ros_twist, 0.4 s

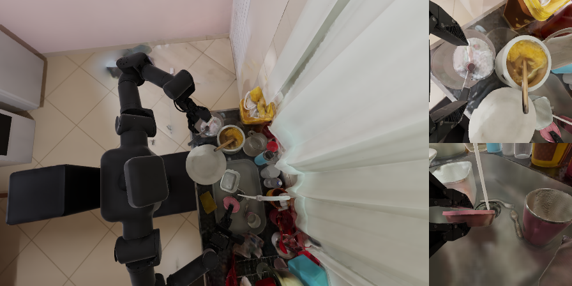R 374 -211 69, 38 52 -77, -45 -62 -64, 27. L 276 292 241, 31 -24 -92, -64 -77 -2, 108. Camera 297 -35 1223, 3 21 -98, 99 -12 0

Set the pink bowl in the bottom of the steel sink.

right_twist: {linear: {x: 0.001, y: 0.001, z: -0.013}, angular: {x: 0.00, y: 0.00, z: 0.00}}
right_gripper: {position: 0.015}
left_twist: {linear: {x: -0.009, y: 0.034, z: -0.010}, angular: {x: 0.06, y: 0.04, z: 0.07}}
left_gripper: {position: 0.108}
